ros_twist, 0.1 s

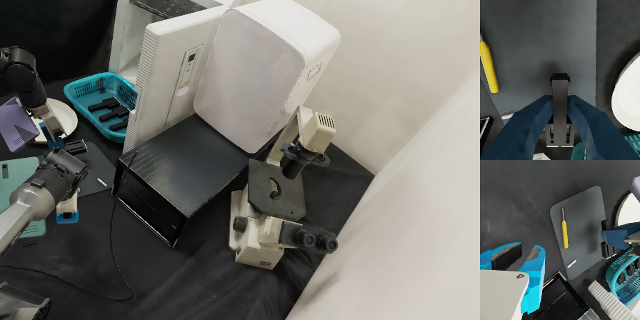R 206 -132 85, 21 28 -94, 53 77 35, 22. L 309 60 63, 20 -10 -97, 31 95 -3, 15. Camera -108 -560 879, 71 23 -67, 57 -75 35

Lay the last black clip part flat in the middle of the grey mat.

right_twist: {linear: {x: 0.000, y: 0.000, z: 0.000}, angular: {x: 0.00, y: 0.00, z: 0.00}}
right_gripper: {position: 0.022}
left_twist: {linear: {x: -0.020, y: -0.074, z: -0.094}, angular: {x: 0.13, y: 0.15, z: -0.08}}
left_gripper: {position: 0.010}
